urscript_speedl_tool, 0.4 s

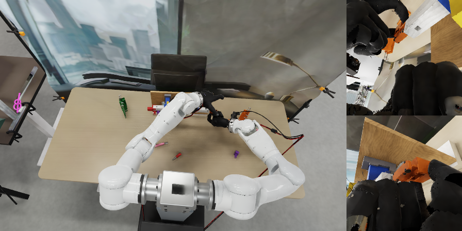R 275 1089 650, 3 50 86, 100 2 -4, 22, tips -21 -135 203, -16 -162 196, -21 -125 110, -6 -125 109, 8 -117 98. L 250 989 633, 54 79 -30, 41 6 91, 93, tips -69 79 201, -51 214 202, -19 123 108, -9 124 93, 8 116 92. Camera 1262, 2 86 50, 100 -2 0

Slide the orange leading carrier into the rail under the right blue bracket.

speedl(in_tool([-0.007, -0.014, 0.003, 0.02, -0.02, 0.09]), a=5) # right
rq_move(255) # right
set_thumb([0.000, 0.000, 0.000]) # right
set_index([0.000, 0.000, 0.000]) # right
set_middle([0.000, 0.000, 0.000]) # right
set_ring([0.000, 0.000, 0.000]) # right
set_little([0.000, 0.000, 0.000]) # right
speedl(in_tool([0.000, 0.000, 0.000, 0.00, 0.00, 0.00]), a=5) # left
rq_move(1) # left
set_thumb([0.000, 0.000, 0.000]) # left
set_index([0.000, 0.000, 0.000]) # left
set_middle([0.000, 0.000, 0.000]) # left
set_ring([0.000, 0.000, 0.000]) # left
set_little([0.000, 0.000, 0.000]) # left
